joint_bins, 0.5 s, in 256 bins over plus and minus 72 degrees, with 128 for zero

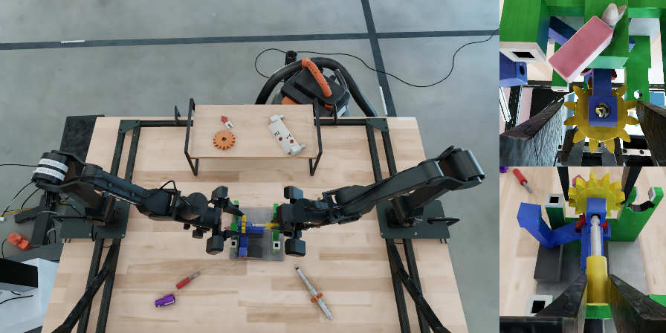R joints 12 86 51 -10 10 9, -51 -63 133, 3 71 -70, 100 -3 1, 15. L joints -8 90 38 21 -3 175, -46 37 128, -6 -85 -52, 100 -3 -6, 53. Camera -295 -10 1042, 43 2 -90, 0 -100 -2

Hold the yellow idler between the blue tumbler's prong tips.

127 129 129 127 127 131 0 128 128 128 128 128 128 131
